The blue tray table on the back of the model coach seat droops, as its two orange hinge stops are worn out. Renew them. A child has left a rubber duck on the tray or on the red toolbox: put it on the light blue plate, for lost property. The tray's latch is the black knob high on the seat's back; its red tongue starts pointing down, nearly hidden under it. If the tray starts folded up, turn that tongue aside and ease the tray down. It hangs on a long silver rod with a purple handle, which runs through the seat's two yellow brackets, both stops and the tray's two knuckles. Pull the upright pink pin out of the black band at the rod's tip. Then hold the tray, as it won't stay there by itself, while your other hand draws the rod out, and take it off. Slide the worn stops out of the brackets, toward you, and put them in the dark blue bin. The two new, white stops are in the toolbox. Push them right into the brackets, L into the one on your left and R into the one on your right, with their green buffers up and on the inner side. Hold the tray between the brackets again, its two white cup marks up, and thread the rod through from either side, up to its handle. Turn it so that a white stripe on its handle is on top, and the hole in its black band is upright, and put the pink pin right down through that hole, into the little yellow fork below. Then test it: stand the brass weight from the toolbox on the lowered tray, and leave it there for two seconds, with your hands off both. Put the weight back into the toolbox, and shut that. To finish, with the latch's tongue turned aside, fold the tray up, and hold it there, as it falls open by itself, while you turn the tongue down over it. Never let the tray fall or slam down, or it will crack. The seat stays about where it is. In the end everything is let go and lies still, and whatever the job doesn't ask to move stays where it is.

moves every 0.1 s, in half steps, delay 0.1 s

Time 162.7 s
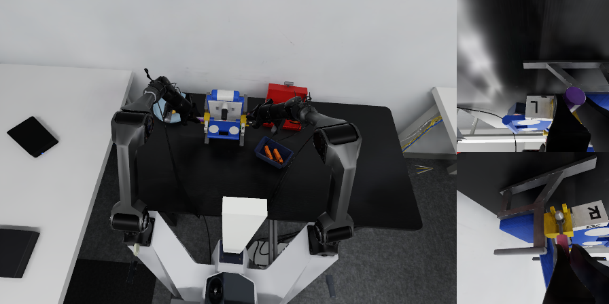C562 R528711401438571534453501412011 L475723404553585499506497600020

hold
R500508500498500500490
R500516500
R498518502500500500504
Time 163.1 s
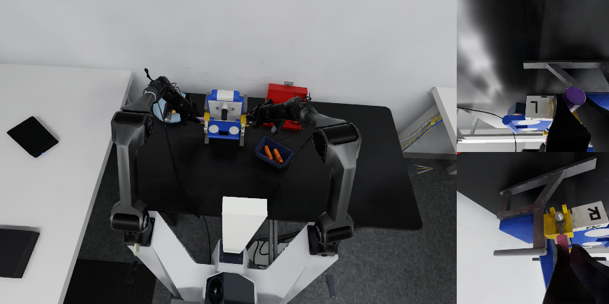C562 R528712401438571534453501412011 L475723404553585499506497600020

R498518502
R498516502500500500490
R498516500
R498516500500500500504
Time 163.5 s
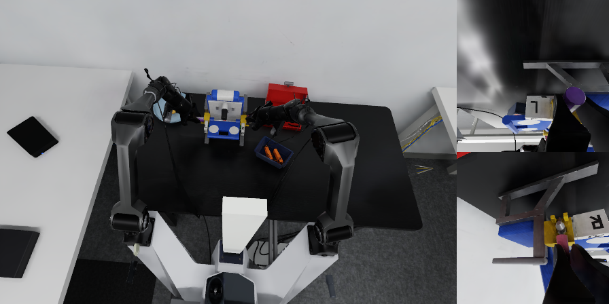C562 R527715401438571534452501412011 L475723404553585499506497600020

R498510500
R498506500500500500490
R500504500
R500504500500500500504
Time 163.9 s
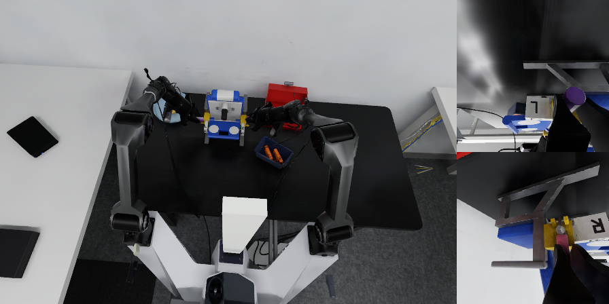C562 R527716401438571534453501412011 L475723404553585499506497600020

R500504500
R500504500500500498490
R500504500
R500504500500500500504
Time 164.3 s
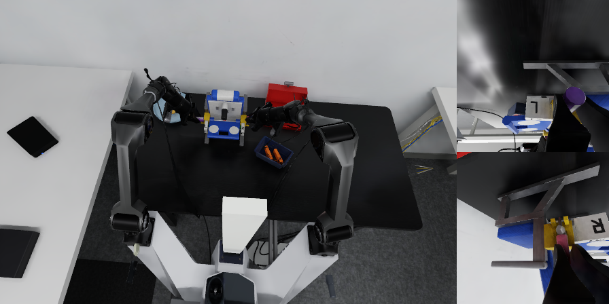C562 R527716401438571534453501412011 L474723404553585499506497600020

hold
R500504498500500500490
R500502500
R500502500500500500504
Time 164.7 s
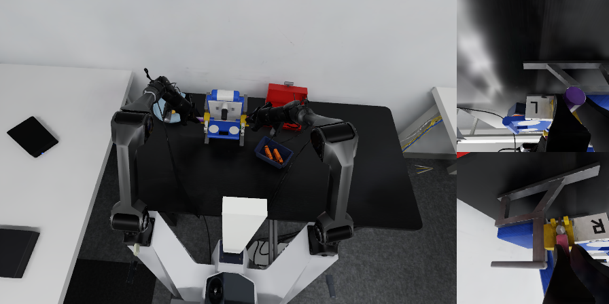C562 R527716401438571534453501412011 L474723404553585499506497600020

R500502498498500500515
R500502498498500500514
R500500500500500500509
R500494500
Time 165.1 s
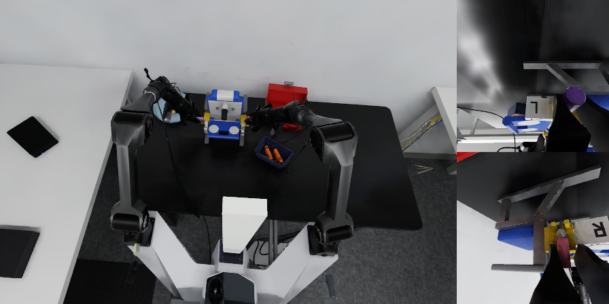C562 R527717401439571534452501412023 L474723404553585499506497600020

R500496500
R500496500
R519476488500498498500
R537456478502498496500
R532456479
R539466492511494487500 L502500500500500500515
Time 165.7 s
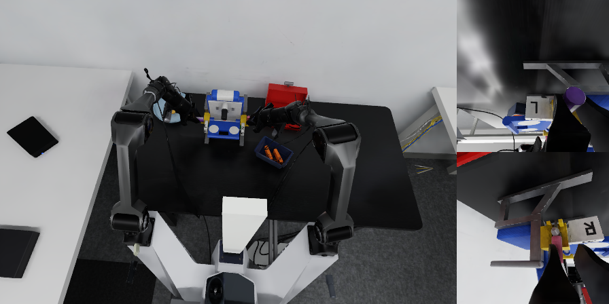C562 R530714399439572534453502411024 L474723404553585499506497600020

R544478499521488476500 L502500500500500500515
R544490503526484469500 L502500500500500500510
R545496509530482463500 L497500508
R543500515530482461505 L495500510
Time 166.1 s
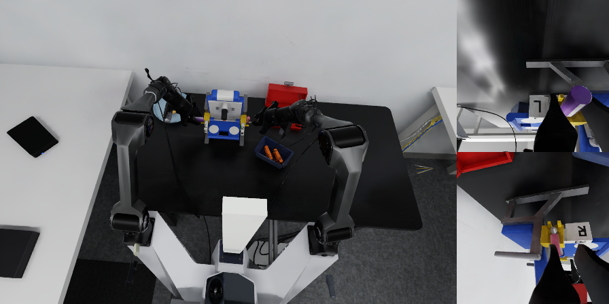C562 R535712397445576535461514409024 L475723403553584497509498600033

R542502517530480461505 L495500508
R538502516530478461500 L495500508
R539500514530478461500 L497500508
R539500514530478461500 L481476506514496500500
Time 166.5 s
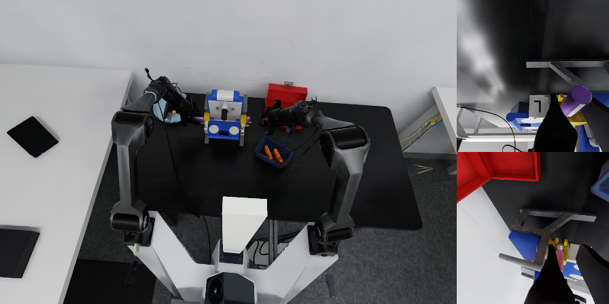C562 R542715399457580541475534409028 L475723403553584497509498600033

R538498516528478461500 L466450502528496499500
R536498516529476459505 L464440494540502500500
R536498516529476459505 L467442488546508503500
R536500516527474459500 L482456482545516509500
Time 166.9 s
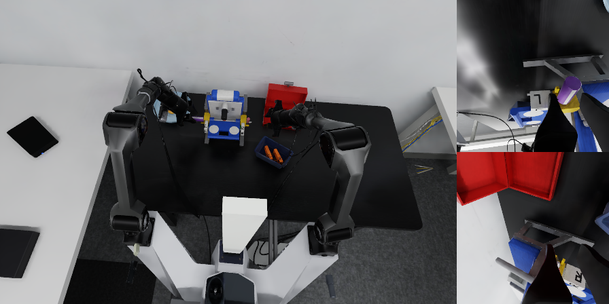C562 R547717400468582547495548413031 L471717402553584508509485598033

R536500516526474461500 L492468477545518513500
R540500518524474460500 L499474476543520515500
R542500519525474458500 L503476476542522517500
R542502519525474458505 L505476476540524518500
